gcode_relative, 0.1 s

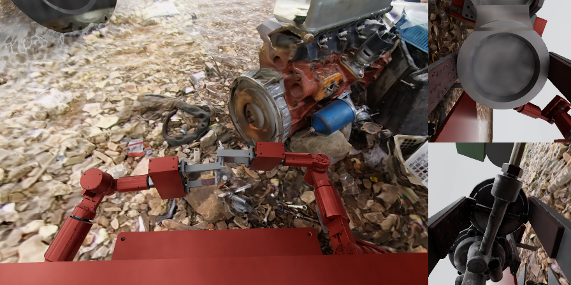R 469 -21 367, 8 100 1, 31 -1 -95, 55. L 406 -2 368, 10 -99 0, 0 0 100, 76. Base. Camera 114 -1 883, 62 0 -78, -2 -100 -2

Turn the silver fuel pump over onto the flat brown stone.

T1 G91 G1 X0.2 Y-0.9 Z-2.1 A-0.1 B0.3 C-0.1 S19.4
T2 G91 G1 X0.0 Y0.0 Z0.0 A0.0 B0.0 C0.0 S35.8
